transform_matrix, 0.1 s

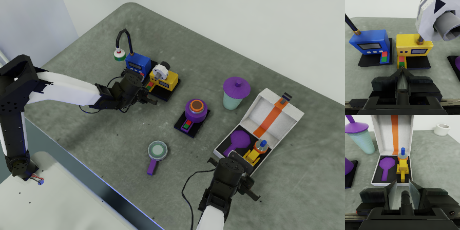R 398 -272 70, 76 -11 -64, -14 -99 0, 30. L 475 173 37, 77 10 -63, 12 -99 -2, 0. Camera 80 -241 821, 40 29 -87, 59 -81 0
right matrix: 0.638 -0.138 0.758 0.398 -0.090 -0.990 -0.105 -0.272 0.765 -0.001 -0.644 0.070; gripper: 0.030
left matrix: 0.628 0.116 0.769 0.475 0.059 -0.993 0.102 0.173 0.776 -0.019 -0.631 0.037; gripper: 0.000

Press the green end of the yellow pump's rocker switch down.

left matrix: 0.651 0.096 0.753 0.476 0.061 -0.995 0.074 0.173 0.757 -0.003 -0.654 0.047
